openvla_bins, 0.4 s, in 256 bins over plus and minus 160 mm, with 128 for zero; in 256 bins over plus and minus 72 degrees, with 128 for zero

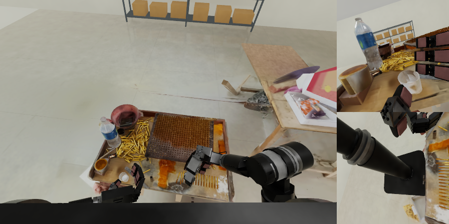R 95 273 623, -90 20 39, 43 61 66, 117, tips -38 84 168, 68 210 227, 66 238 202, 66 257 170. L -231 341 834, 7 34 94, -73 66 -18, 64, tips -22 -98 159, -20 -165 176, -27 -185 150, -26 -203 121. Base. Camera 893, 1 -64 -77

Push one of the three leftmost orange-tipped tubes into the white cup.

128 128 128 128 128 128 255 128 128 128 128 128 128 128 128 128 128 128 128 128 126 130 127 128 128 65 129 128 128 123 143 116 118 157 106 118 157 108 128 128 128
